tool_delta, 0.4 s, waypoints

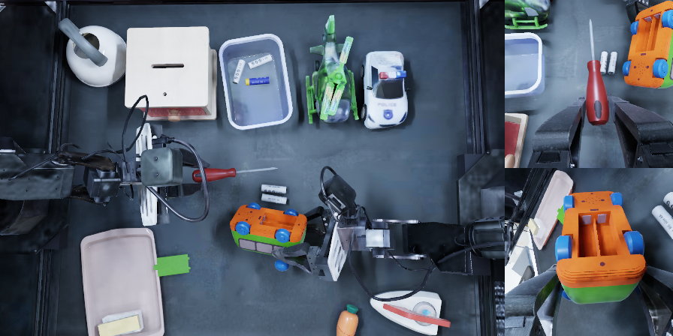R 33 674 -56, -88 48 -2, 37 70 61, 60. L -104 617 54, 75 66 6, 10 -1 -100, 23. Camera 749, -4 99 11, 100 4 0

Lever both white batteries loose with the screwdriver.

R478497482485500434459 L503500504500500500477
